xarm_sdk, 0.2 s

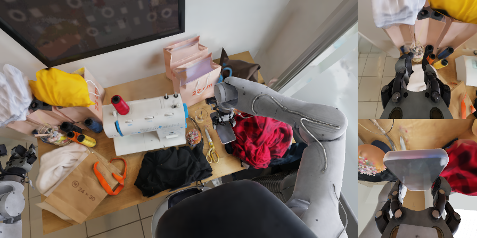R 395 -263 141, -31 1 -95, 1 -100 -1, 83. L 511 568 272, 87 -1 -49, -1 -100 1, 21. Camera 213 23 1015, 30 -10 -95, -29 -96 0
right.set_servo_cartesian([395.2, -263.1, 141.0, -179.2, 18.3, 0.9])
right.set_gripper_position(584)
left.set_servo_cartesian([510.8, 568.5, 271.8, 179.1, -60.8, 0.4])
left.set_gripper_position(150)

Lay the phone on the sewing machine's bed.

right.set_servo_cartesian([380.9, -256.3, 149.2, -178.9, 16.7, 11.5])
right.set_gripper_position(295)
left.set_servo_cartesian([510.9, 568.8, 271.5, 179.1, -60.7, 0.4])
left.set_gripper_position(155)
